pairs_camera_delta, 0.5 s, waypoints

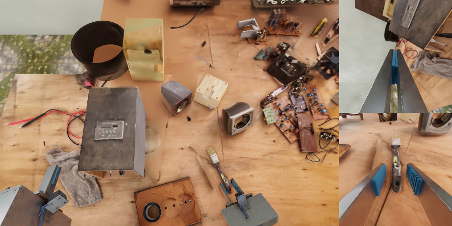R 208 259 743, -29 -49 82, 93 -33 13, 37. L -262 133 468, -13 -60 79, 33 73 60, 0. Base. Camera 803, -1 -39 -92

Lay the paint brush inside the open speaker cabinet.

R: position x=-1 y=+2 z=-2 rotation rx=-0.3 ry=-0.1 rz=-0.3 grip=-37 | L: rotation rx=+0.0 ry=+0.0 rz=+0.1 | base forward=+0 left=+0 turn_left=+0.0
